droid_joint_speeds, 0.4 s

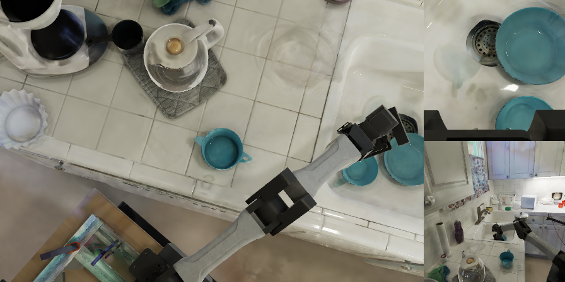R joints -11 166 138 -36 9 17, 578 -128 -125, 40 -24 -88, -50 -86 0, 37. Camera 148 -1 1252, 14 12 -98, 66 -75 0

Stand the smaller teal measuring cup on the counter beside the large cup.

[-0.02, 0.06, -0.09, 0.14, -0.01, -0.01, 0.49]
